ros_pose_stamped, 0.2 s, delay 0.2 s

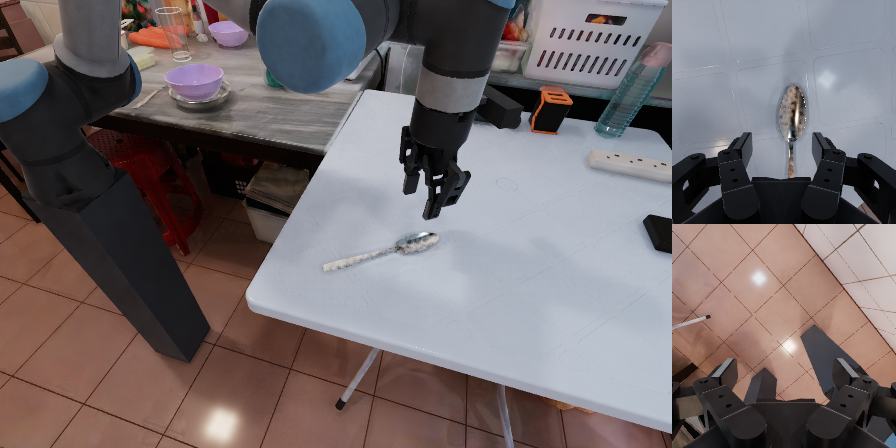R 324 -247 302, 0 -1 -100, -68 -74 1, 85. L 700 278 105, 0 -2 -100, 59 -81 2, 54. Camera 677 -130 439, -18 67 -72, 96 28 2
right_pose: {position: {x: 0.3242, y: -0.2474, z: 0.3017}, orientation: {x: 0.932, y: -0.363, z: -0.001, w: 0.003}}
right_gripper: {position: 0.0850}
left_pose: {position: {x: 0.6998, y: 0.2782, z: 0.1047}, orientation: {x: 0.951, y: 0.309, z: -0.003, w: 0.010}}
left_gripper: {position: 0.0542}

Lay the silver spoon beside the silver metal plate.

right_pose: {position: {x: 0.3241, y: -0.2474, z: 0.3017}, orientation: {x: 0.932, y: -0.363, z: -0.001, w: 0.003}}
left_pose: {position: {x: 0.7119, y: 0.2700, z: 0.1052}, orientation: {x: 0.951, y: 0.308, z: -0.002, w: 0.011}}
left_gripper: {position: 0.0544}
